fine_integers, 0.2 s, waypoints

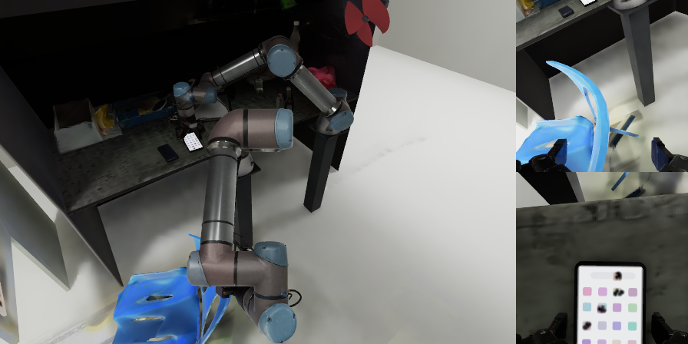R 293 411 20, 0 0 -100, 8 100 0, 88. L -529 608 85, 71 -3 -71, -34 -89 -30, 88. Camera -885 761 917, 61 -40 -69, -55 -84 0
29335,41082,2012,-1313,-31361,76,8760,-52871,60795,8540,-26878,6711,-11256,8760

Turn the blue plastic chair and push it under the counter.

28788,40244,10012,-1351,-31387,-19,8755,-49266,60830,5040,-26825,6677,-11322,7521
